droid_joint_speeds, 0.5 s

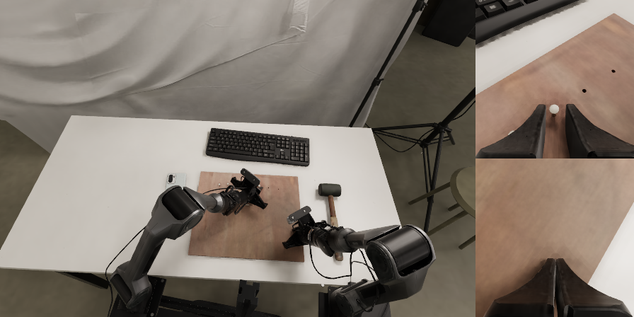R joints 33 93 -14 -9 -12 4, 222 -185 21, 41 24 -88, 51 -86 0, 0. L joints -37 127 -62 -1 -24 -3, 387 -50 19, 60 -52 -61, -65 -76 0, 16. Camera -104 15 946, 56 2 -83, 5 -100 1

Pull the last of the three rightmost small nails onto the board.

[0.01, 0.00, 0.00, 0.02, 0.00, -0.02, 1.00, 0.00, -0.01, 0.00, 0.00, 0.00, 0.00, 0.84]
